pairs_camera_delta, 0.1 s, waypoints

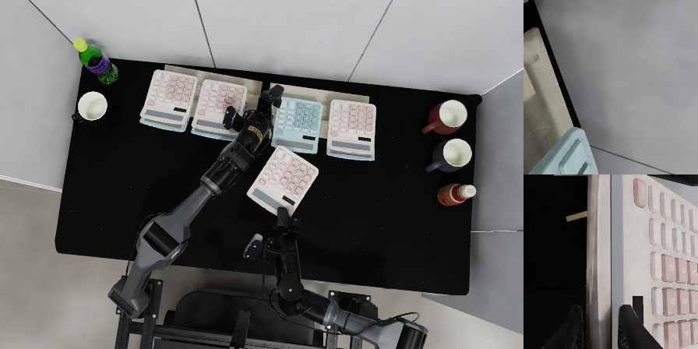R 46 98 1173, -8 -77 63, 34 -62 -71, 15. L 29 -188 1257, 41 -68 61, 25 -56 -79, 99. Camera 1394, 0 -13 -99

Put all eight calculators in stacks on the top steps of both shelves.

R: position x=+33 y=-38 z=-24 rotation rx=-1.8 ry=+4.0 rz=-0.7 grip=-15 | L: position x=-1 y=+3 z=+14 rotation rx=-1.8 ry=-1.4 rz=-0.1 grip=+1
